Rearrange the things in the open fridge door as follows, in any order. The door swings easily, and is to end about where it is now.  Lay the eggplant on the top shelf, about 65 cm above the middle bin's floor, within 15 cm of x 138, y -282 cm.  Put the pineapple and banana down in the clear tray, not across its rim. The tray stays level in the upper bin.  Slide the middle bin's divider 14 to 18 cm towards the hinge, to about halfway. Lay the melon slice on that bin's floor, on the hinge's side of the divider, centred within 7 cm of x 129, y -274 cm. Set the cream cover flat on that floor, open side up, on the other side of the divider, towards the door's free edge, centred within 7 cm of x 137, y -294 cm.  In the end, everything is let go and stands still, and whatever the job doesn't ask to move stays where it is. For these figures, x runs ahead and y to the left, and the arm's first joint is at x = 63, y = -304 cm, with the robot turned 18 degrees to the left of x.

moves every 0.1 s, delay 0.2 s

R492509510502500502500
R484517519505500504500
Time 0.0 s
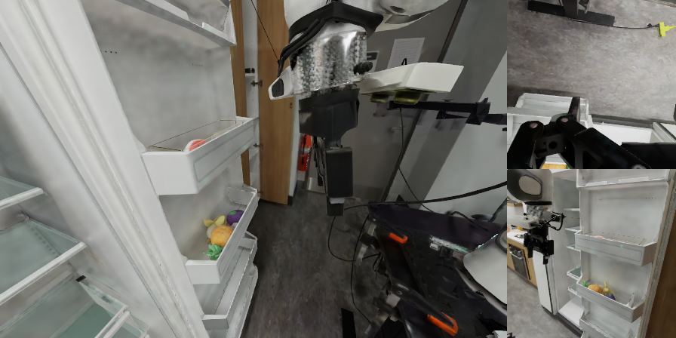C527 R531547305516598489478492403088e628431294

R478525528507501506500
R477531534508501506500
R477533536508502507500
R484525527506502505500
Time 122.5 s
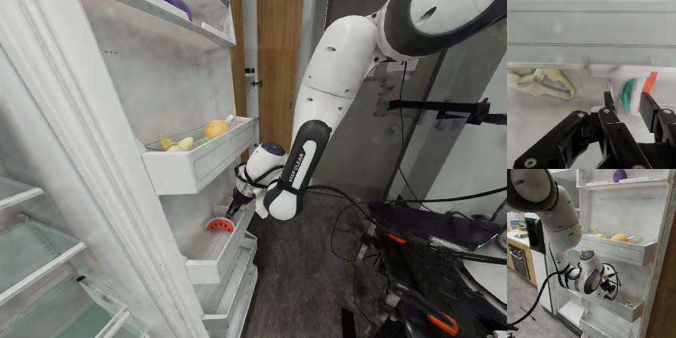C527 R471614373455586523465506407031e562479328

R495498463497499501500
R497498469
R499498474
R501498483
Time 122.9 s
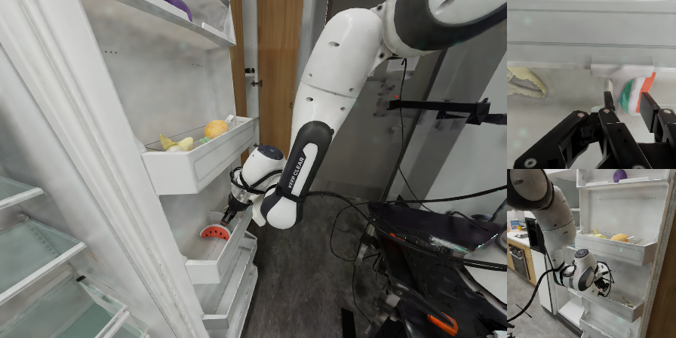C527 R468614363454587520468504405031e561478324

R503498488
R506498498
R508498505
R510498512
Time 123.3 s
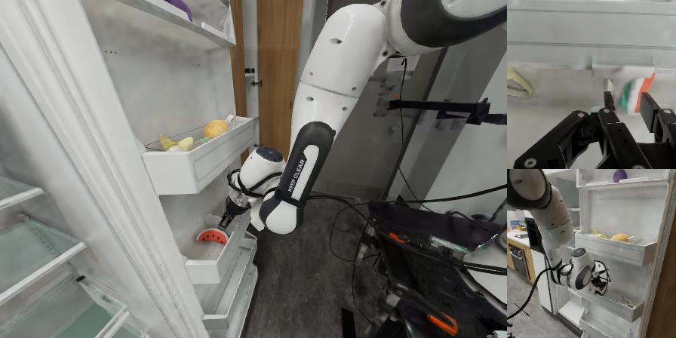C527 R467614360454587519468504405031e561478323

R510497517500502501500
R509497517
R508497514
R506497510501500501500
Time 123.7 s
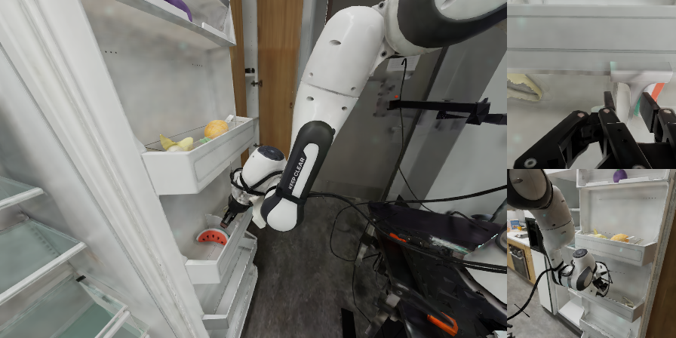C527 R469615365455587520465504406031e561478324

R505497508
R505497508
R506497511
R506497513
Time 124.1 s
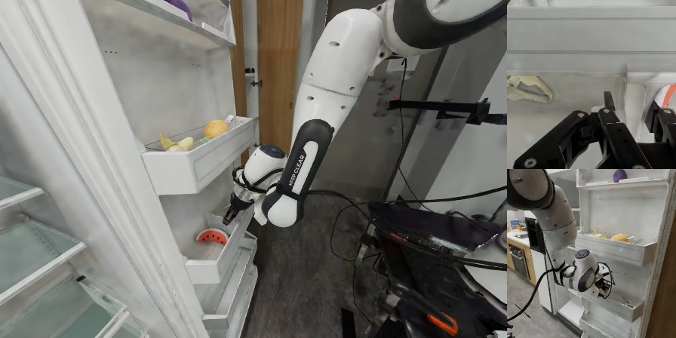C527 R470614367455587520465504406031e562478326

R506497512
R504497509
R503497505
R502497503
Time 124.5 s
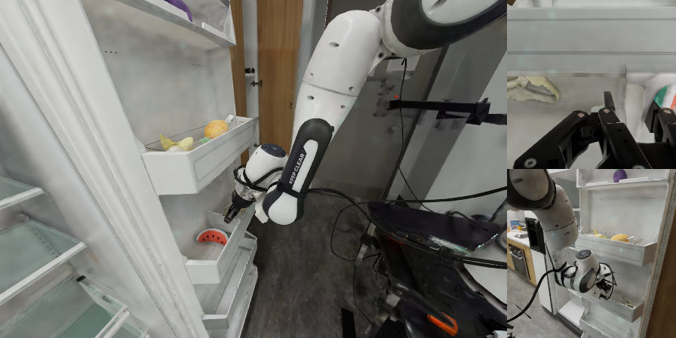C527 R472614370455587521464504407031e563478327

R502497503
R502497503
R501497502
R501498501
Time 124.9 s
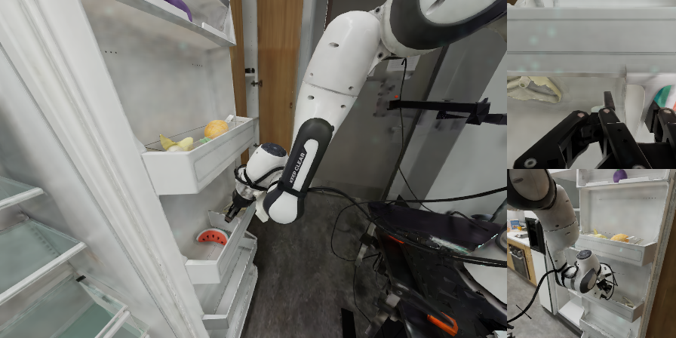C527 R472614370455587521465504406031e563478328

R501498500
hold
hold
hold
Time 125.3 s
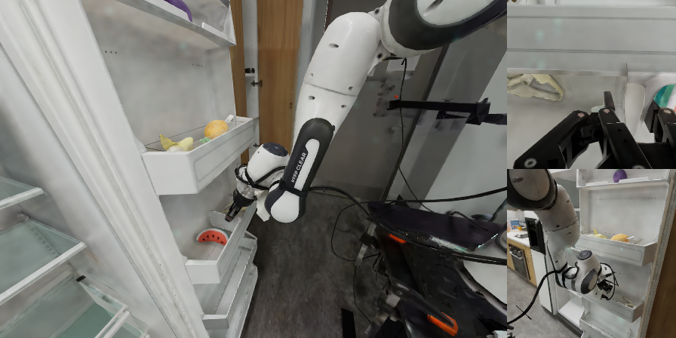C527 R472614371454586521466505406031e563478328

hold
hold
hold
hold
